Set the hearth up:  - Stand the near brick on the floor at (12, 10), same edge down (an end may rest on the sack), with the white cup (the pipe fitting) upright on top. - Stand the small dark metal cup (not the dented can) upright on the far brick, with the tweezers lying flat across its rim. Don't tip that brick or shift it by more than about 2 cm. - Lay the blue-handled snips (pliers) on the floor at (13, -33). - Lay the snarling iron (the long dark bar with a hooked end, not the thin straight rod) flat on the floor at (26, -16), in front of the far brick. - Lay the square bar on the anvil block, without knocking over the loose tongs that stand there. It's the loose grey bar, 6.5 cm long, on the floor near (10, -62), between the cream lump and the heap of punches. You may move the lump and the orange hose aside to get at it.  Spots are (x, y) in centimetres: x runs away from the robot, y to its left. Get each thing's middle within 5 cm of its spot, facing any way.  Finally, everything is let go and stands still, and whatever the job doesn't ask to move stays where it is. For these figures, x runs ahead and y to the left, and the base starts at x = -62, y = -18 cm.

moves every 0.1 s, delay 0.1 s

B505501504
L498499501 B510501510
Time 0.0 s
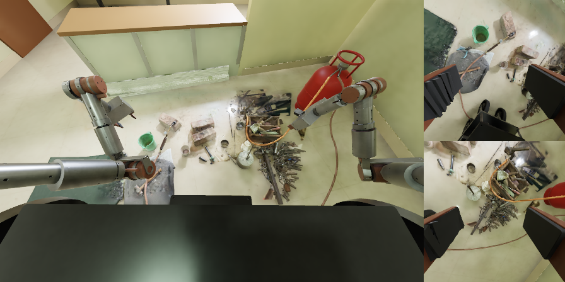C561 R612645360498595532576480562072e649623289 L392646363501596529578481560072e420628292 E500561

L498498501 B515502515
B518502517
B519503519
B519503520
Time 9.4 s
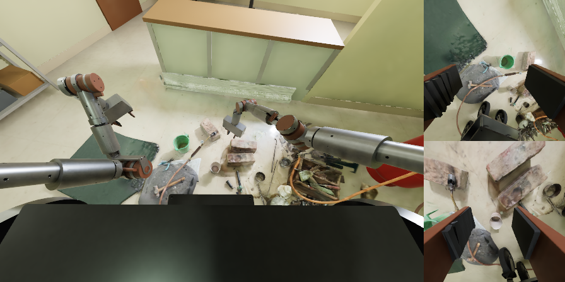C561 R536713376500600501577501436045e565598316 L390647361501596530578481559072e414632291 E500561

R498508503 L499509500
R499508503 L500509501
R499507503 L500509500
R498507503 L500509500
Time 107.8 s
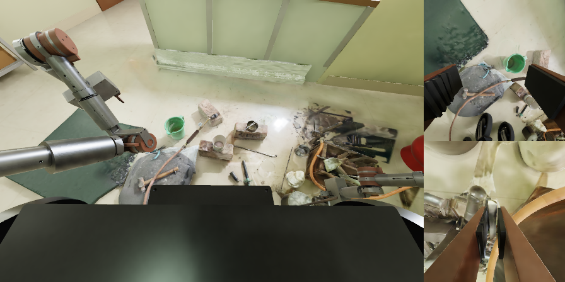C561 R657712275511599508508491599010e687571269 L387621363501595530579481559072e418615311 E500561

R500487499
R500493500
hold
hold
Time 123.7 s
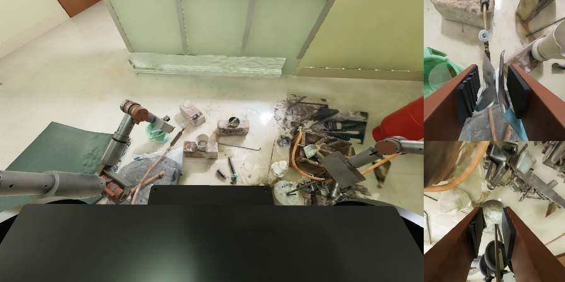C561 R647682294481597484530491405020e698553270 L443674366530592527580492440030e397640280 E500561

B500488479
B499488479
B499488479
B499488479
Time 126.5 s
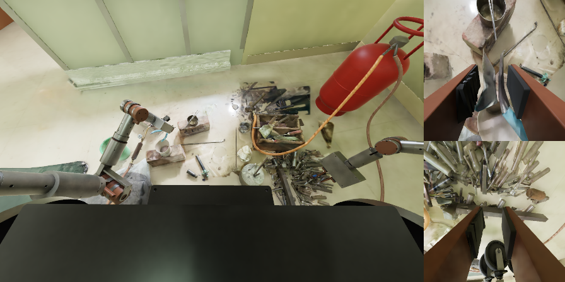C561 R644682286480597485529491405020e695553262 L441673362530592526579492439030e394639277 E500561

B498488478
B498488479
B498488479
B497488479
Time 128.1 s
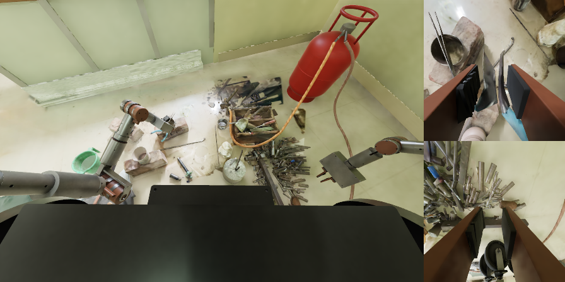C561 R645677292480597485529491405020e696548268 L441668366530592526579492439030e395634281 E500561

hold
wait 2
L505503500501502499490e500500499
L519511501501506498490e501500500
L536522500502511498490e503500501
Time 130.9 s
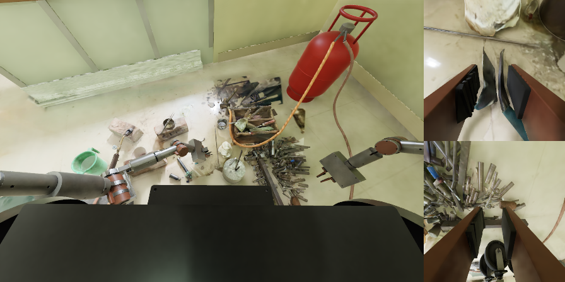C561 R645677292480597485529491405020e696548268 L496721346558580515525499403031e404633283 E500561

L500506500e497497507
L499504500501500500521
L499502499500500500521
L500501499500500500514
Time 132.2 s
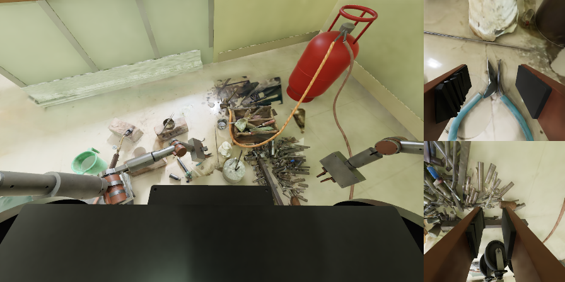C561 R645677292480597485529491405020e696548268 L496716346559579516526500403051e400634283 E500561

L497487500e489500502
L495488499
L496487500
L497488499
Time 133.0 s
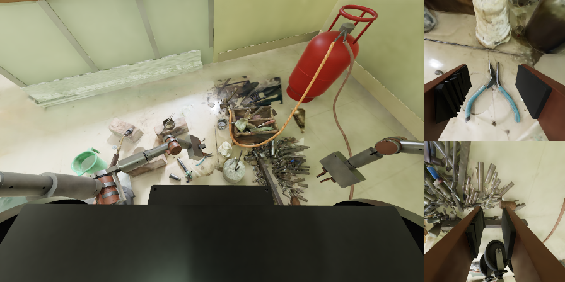C561 R645677292480597485530491405020e696548268 L493705346559579516525500403051e393634282 E500561

hold
hold
hold
hold
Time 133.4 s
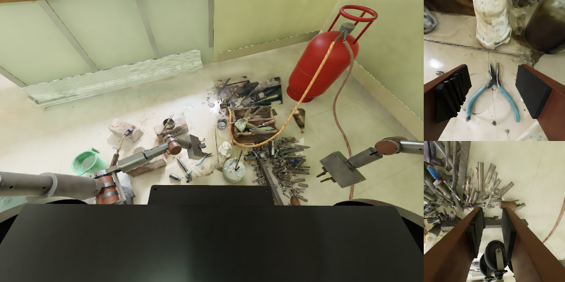C561 R645677292480597485529491405020e696548268 L493705346559579516525500403051e393634282 E500561

hold
hold
hold
hold
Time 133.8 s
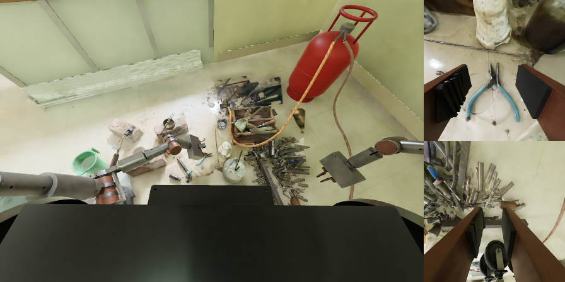C561 R645677292480597485529491405020e696548268 L493705346559579516525500403051e393634282 E500561

hold
hold
hold
hold
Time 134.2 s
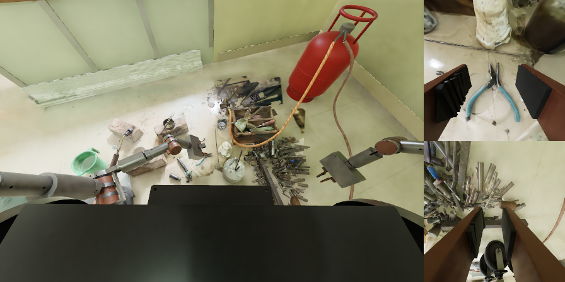C561 R645677292480597485529491405020e696548268 L493705346559579516525500403051e393634282 E500561

done
